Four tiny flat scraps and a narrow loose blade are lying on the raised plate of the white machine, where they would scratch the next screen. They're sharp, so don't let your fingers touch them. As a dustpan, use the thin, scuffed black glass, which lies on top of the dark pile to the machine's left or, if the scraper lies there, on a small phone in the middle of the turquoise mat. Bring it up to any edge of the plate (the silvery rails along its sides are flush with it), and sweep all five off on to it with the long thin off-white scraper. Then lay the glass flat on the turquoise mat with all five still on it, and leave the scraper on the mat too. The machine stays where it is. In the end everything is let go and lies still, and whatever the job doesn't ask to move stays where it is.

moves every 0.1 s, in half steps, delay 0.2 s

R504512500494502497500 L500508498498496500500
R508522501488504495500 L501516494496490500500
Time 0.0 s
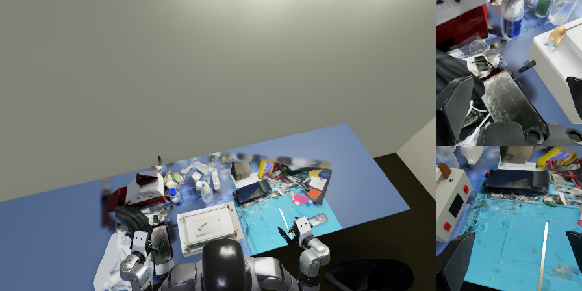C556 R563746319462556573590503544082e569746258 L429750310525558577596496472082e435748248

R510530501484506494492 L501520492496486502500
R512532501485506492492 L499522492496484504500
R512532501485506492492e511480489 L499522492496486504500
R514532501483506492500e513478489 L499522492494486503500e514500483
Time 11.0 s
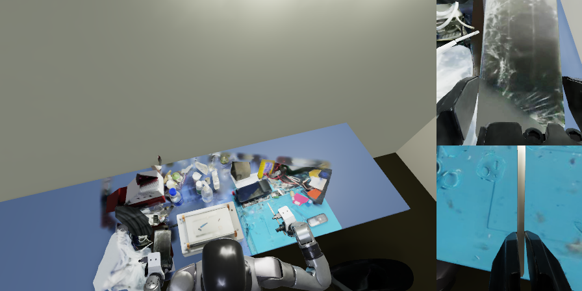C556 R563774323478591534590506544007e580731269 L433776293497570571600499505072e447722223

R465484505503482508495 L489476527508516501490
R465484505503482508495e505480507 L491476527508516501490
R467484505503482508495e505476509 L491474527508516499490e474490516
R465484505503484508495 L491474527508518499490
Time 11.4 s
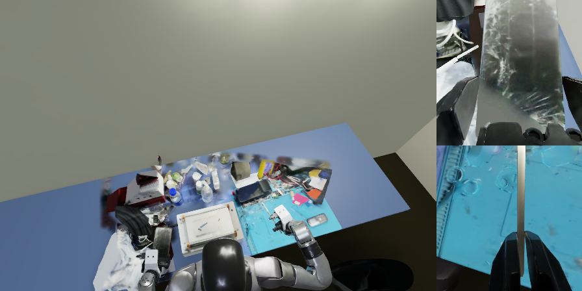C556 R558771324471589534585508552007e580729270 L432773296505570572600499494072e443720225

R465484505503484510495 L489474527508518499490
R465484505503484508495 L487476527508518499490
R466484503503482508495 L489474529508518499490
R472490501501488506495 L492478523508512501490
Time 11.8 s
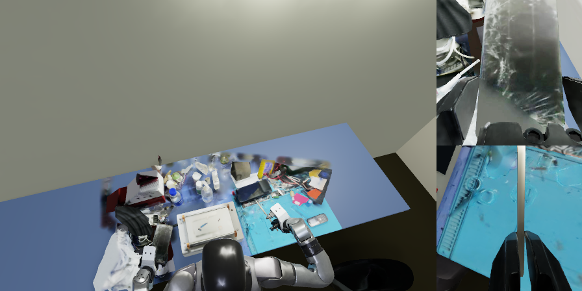C556 R553768326465587534579509560007e581727272 L430771299513569571599498484072e439719227

R474490501501488506495 L492476523508514501490
R472488501501486508495 L491476525508520501490
R468484501501484508495 L489474529510524501490
R468484503503482508495 L489474529510522501490
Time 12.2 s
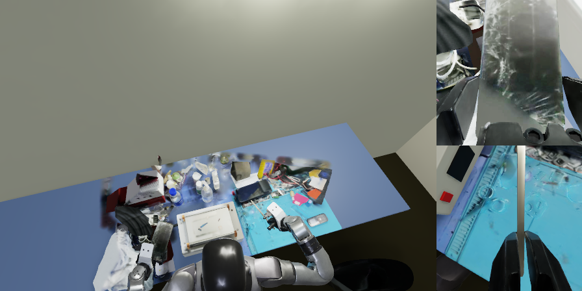C556 R548766326459585532574510566007e581726274 L429769301520569570597498474072e436719230

R468484503503482508495 L489474527508526501490
R468486503501484506495 L489474527506530503490
R468484503503484506495 L489476525508532505490
R468488501501484506495 L489478525508532505490
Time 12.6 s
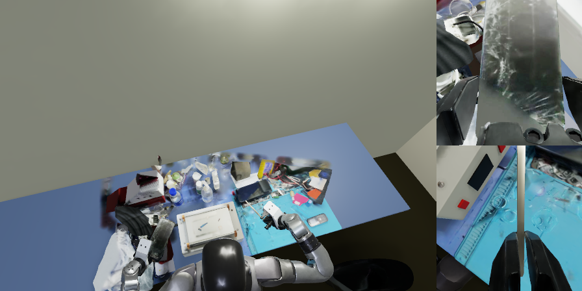C556 R543763327453583530567511574007e581725276 L428767304531567567592497460072e432719234

R468488499501484508495 L490480523508532505490
R466486503503482508495 L492482519506534505490
R474490499501486506495 L494484516506524505490
R474490501501486506495 L495486514504526504490
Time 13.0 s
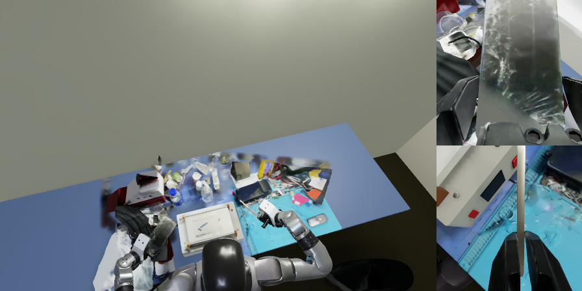C556 R538761328448581528559511580007e580725279 L427765307542568560583499444072e428719240

R474490503501486506495 L497486514504528504490
R469488505503486506495 L496484518506532505490
R470490503503486506495 L496486516506532505490
R468490503503484508495 L496486516506534505490
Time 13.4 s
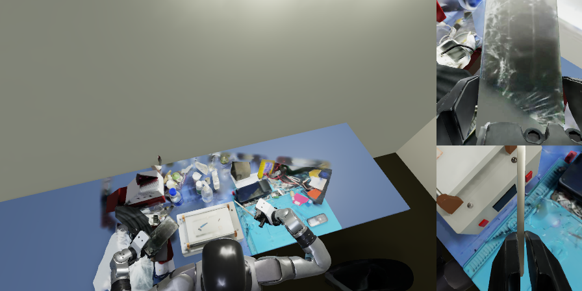C556 R533759328443578524551511585007e580724282 L427765307551569551572499431072e425719245

R468490503501484508495 L497488514504534504490
R467492505503484508495 L497488512504534504490
R467492505503486508495 L497488512504534504490
R469492505503486508495 L497488512504532504490
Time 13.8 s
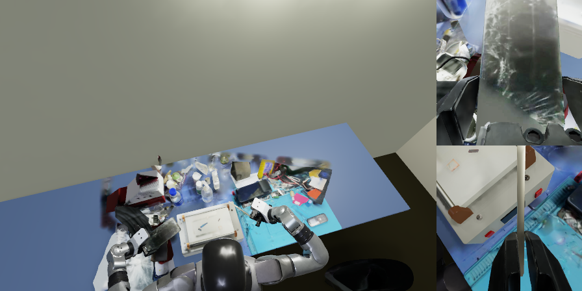C556 R527757329438576520542511590007e579725286 L427764308559570540557499418072e422720251

R467490505503486508495 L497490512504532504490
R467492505503484508495 L497490512504532504490
R467492505503484508495 L501492514504530504490
R469494507503484506495 L507494513502528504490
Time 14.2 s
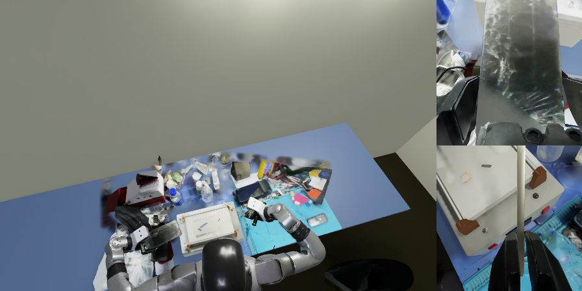C556 R522755330433573516534510594007e578726289 L427764309564572528540499408072e421720258

R467492507503486506495 L513498511502518502490e497484528
R465492505503486508495 L515498510504510502490e498476518
R465492505503484508495 L517494514506504499490
R467492505505484509495 L520490522510502497490
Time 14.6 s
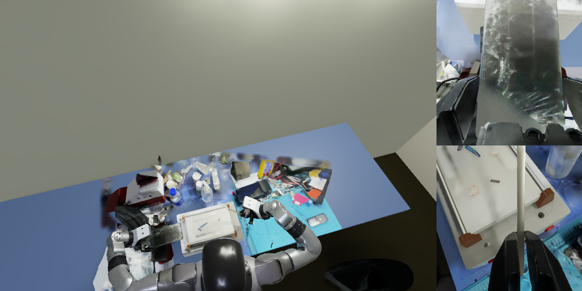C556 R516754330429570512524508597007e576727293 L429765309565574516527497404072e420720263

R467492507505486507495 L514488521510502499490
R469494505505486507495 L506484521510502501490
R469492505505486507495 L502484518510502501490
R471492505503486506495 L500482518510502501490e501482512
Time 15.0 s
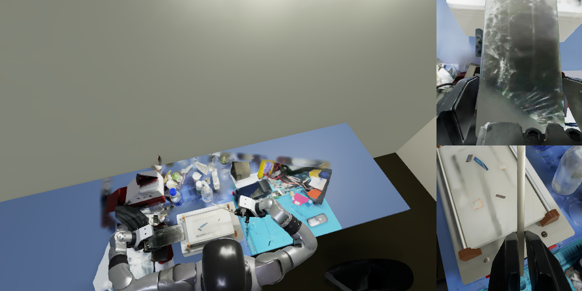C556 R511753331426566508516506598007e573729297 L431767309566573515526497404072e420718264

R473492505503488506495 L500482518510502501490e501480514
R478494504503490506495 L500482518510500499490
R480494504503490506495 L501488514508498499490
R480492504503490506495 L499492510
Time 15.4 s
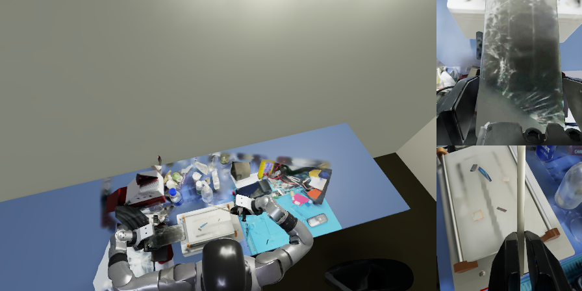C556 R507752332423564504509505599007e571730300 L431766310566574515525498403072e420716265

R481492504504492504495 L499494506
R484492502504492504495 L500498504
R484492502504492504495
R484492502502494504495
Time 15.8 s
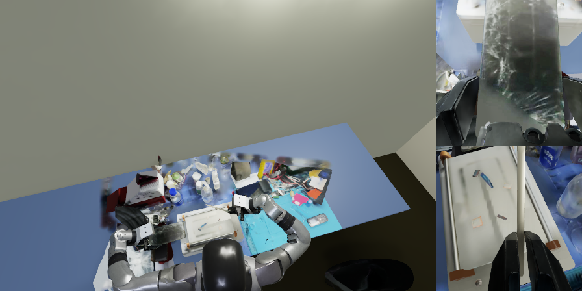C556 R504752333422562502505503600007e569731301 L431765311566573518525501403072e420716265

R486492503502494504495 Le501486508
R488492503502494502495 Le501486510
R488492503502494502495
R486492503502494504495
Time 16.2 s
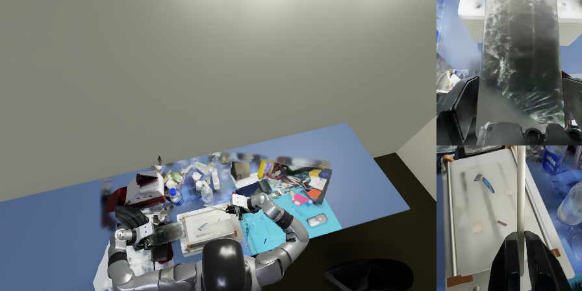C556 R502751333421561500502502600007e568731303 L431764312566573518525501403072e420715266

R488494503502494504495
R488492503504494504495
R488492503504494502495
R486492501504494502495
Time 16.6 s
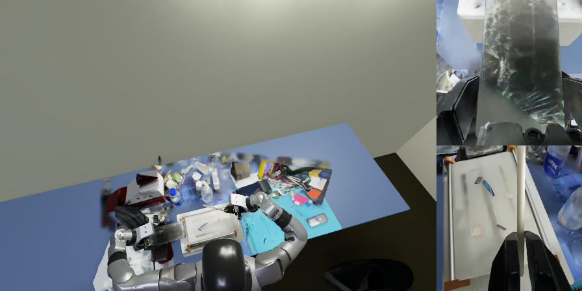C556 R501751333420560498499502600007e567731304 L431765311566573518525501403072e420714266

R488492501502494504495
R488492501502494504495
R488492503502494504495
R488492501
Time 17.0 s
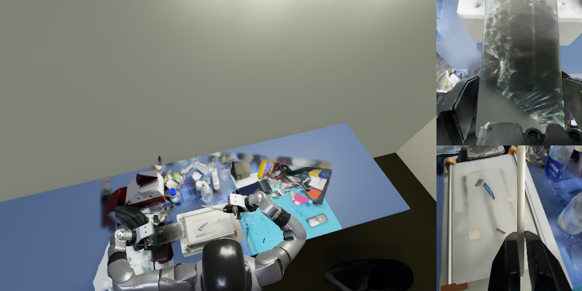C556 R499751333420559497497501600007e567732304 L431765311566573518525501403072e420714266

R492492501 Le501490506
R494492501 Le501492506
R494494501
R494494499
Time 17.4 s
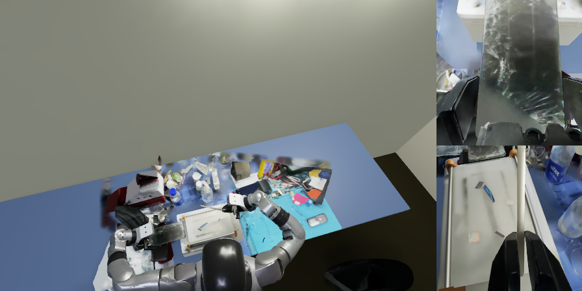C556 R498751333419559496495501600007e566732305 L431765311566573518525501403072e420714267

R494494499
R498494500
R498496500
hold
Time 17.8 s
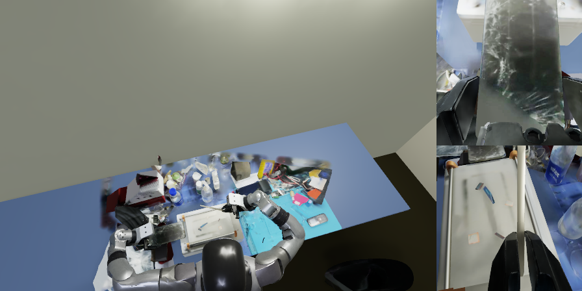C556 R498750333419559496495500600007e566732305 L431765311566573518525501403072e420713267

hold
hold
hold
R502504502502502484495 L502498500
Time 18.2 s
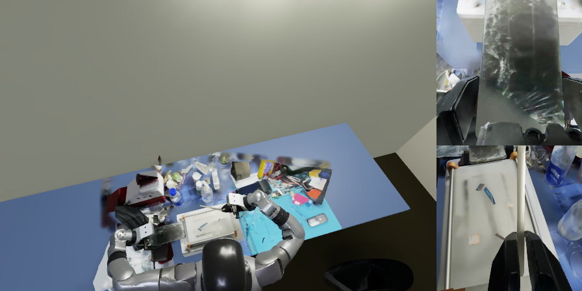C556 R498750333419558495494500600007e565731306 L431765311566573518525501403072e420713267

R506510503501502468495 L504498502
R510520499501504454495 L506500501
R514530499499506452495 L508500503
R514532497499506452495 L508500503
R516532500499506450495 L508500503498502502490
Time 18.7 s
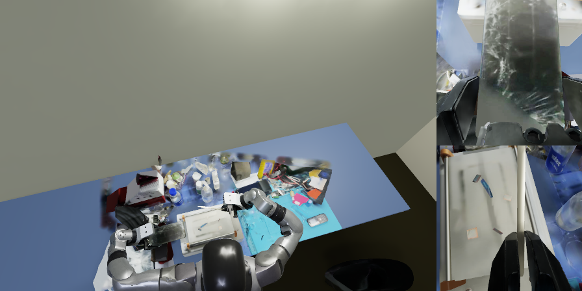C556 R498750334430571497494499600007e563726310 L432765312566573518526501403072e420713267

R518530500499506450495 L508500501
R520528502499508450495 L506502499
R522530504499510450495 L506502501
R522530504499510452495 L508500503
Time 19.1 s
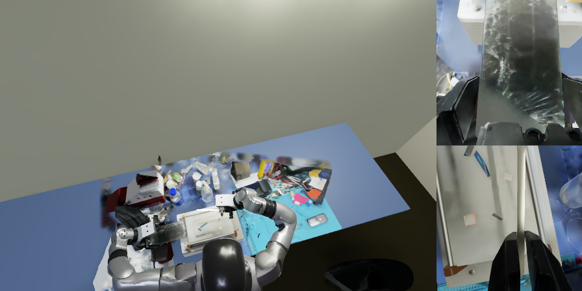C556 R499753334452588499495498600007e556719316 L433765312565574517525501403072e421712268

R518536504499508466495 L506502501
R516540506498506478495 L502504496
R509538507501504490495
R507534507501504494495 Le502494504
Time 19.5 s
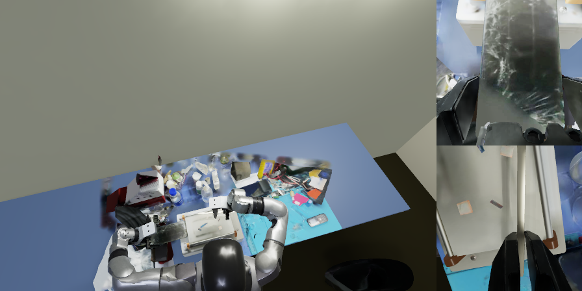C556 R500758333474597499496500600007e548715320 L433765312565574517525501403072e421711268

R504524504 Le502494504
R503516506
R504512502503502494495
R506510499503502494495e498490502
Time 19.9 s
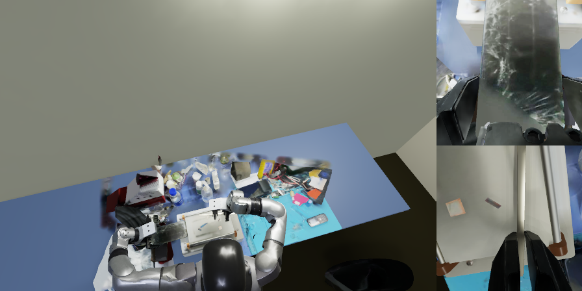C556 R501762333477597499497501600007e547717320 L433765312565574517525500403072e421710269

R509508487501500486495e490486503
R513508473498500482495
R513508467498498476495
R518508464499498474494
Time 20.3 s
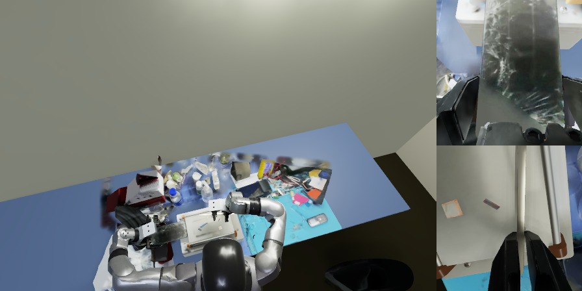C556 R501763333480598502497498600007e546715321 L433765312565574517525500403072e421710269

R518508460497498474494
R518512456494500475495
R518512458492500475495
R520508460492500475495
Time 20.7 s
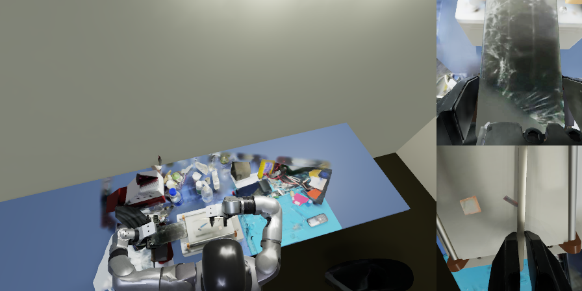C556 R502763329492600504494495600007e541710322 L433765312565574517525500403072e421710269

R516498476494502483495
R513488487495504489495
R508484503498494496495
R505482509500482498495e505458490
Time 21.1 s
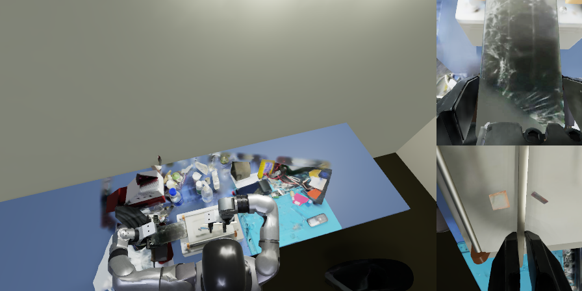C556 R503763323503600502493498600007e536705321 L433765312565574517525500403072e421710269

R504486520504468498495e505450486
R502490518504458496495
R502500516502454496495
R502500518502454496495
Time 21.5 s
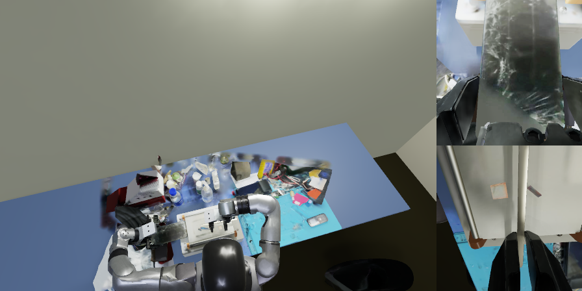C556 R503759324503600502481498598007e537698320 L433765312565574517525500403072e421710269

R502500520502454496495
R502502520502454496495
R502502520504454496495
R502502520504454496495
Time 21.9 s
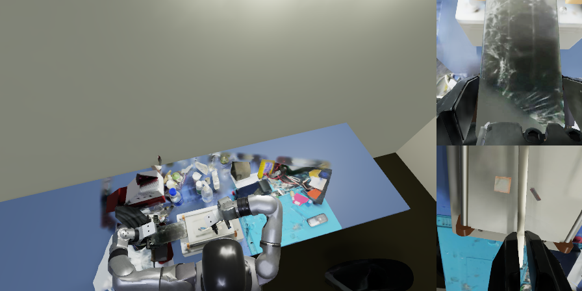C556 R503758326503600504454498589007e537693318 L433765312565574517525500403072e421710269

R500500520504454498495
R502500522504454498495
R500498524504456498495
R500498524504456496495
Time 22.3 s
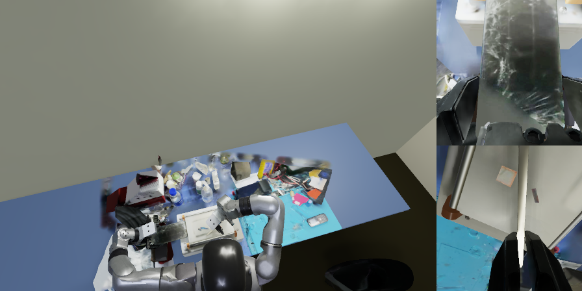C556 R502758328502600505431498572007e539692317 L433765312565574517525500403072e421710269

R500498524504456496495
R502498524504456498495e516516504
R502498518504472498495e514516503
R500498518504474500495
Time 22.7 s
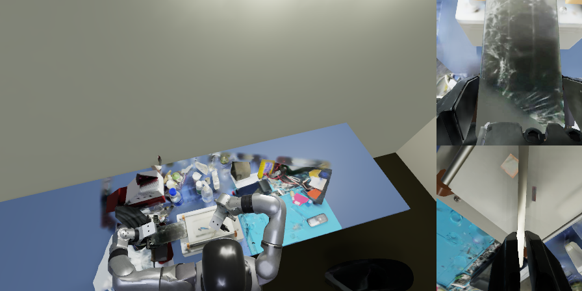C556 R502758331501600507414498550007e540692317 L433765312565574517525500403072e421710269

R496494518506472501495
R498498516504472500495
R500498516504474498495
R502500516502476498495
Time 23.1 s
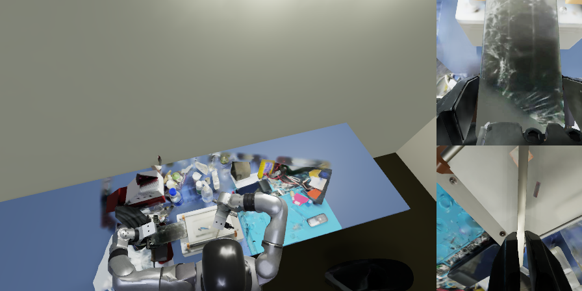C556 R501758333500600508406497533007e542694318 L433765312565574517525500403072e421710269

R502500516502478498495
R503500512502482498495
R503500512502480498495
R503502512500478498495
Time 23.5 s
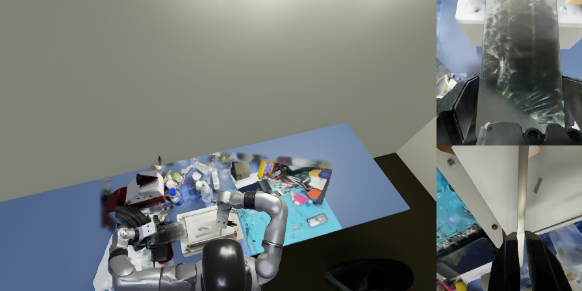C556 R501757334498600509402497518007e542695318 L433765312565574517525500403072e421710269

R503502514500476498495
R501502512502480498495
R501500512502482498495
R501500512502480500495
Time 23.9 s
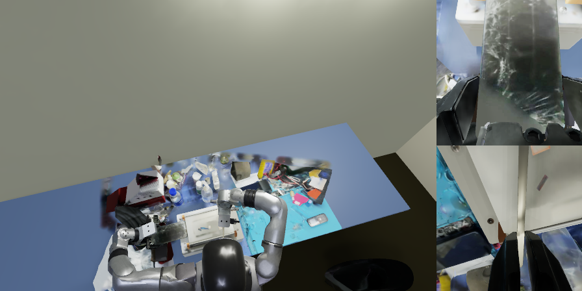C556 R501757336498600509400497504007e542696318 L433765312565574517525500403072e421710269

R501500514502478500495e501516506
R501500514502480500495
R499498512502488500495
R499496508
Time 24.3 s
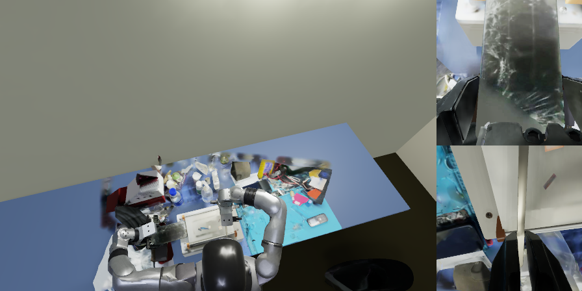C556 R501758337497600509400498491007e542697319 L433765312565574517525500403072e421710269

R499498506
R502500504
R502500504
R502500504
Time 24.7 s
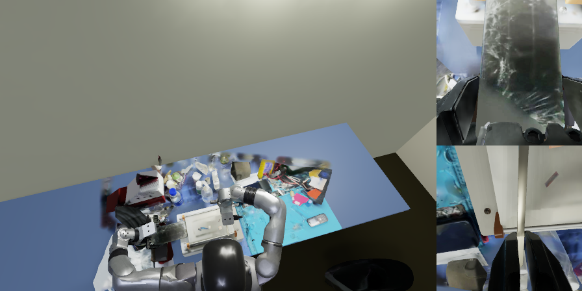C556 R501757338497600509401498486007e542698319 L433765312565574517525500403072e421710269

R502500504
R502500504
hold
hold
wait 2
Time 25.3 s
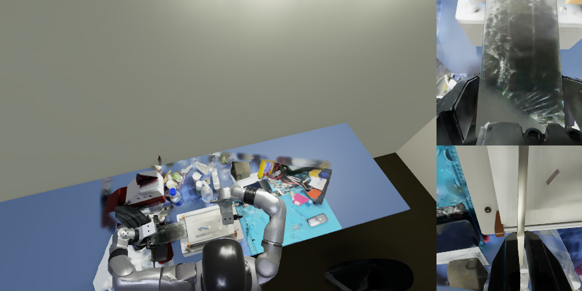C556 R501757338497600509401498487007e542698319 L433765312565574517525500403072e421710269

R496504502502498500495
R490506501502494500495
R488508503504494500495
R488506501504494500495
R492508501
R492510499502496500495
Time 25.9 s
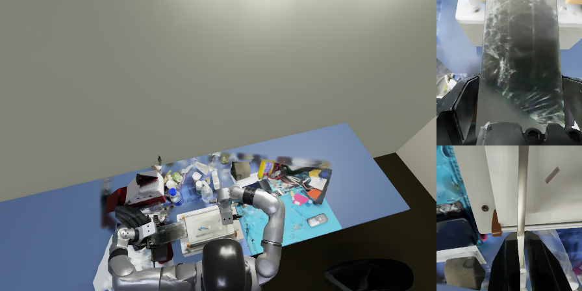C556 R500758339497599511401498485007e541699320 L433765312565574517525500403072e421710269

R494512497
R494510499502496500495
R496510500
R496508498
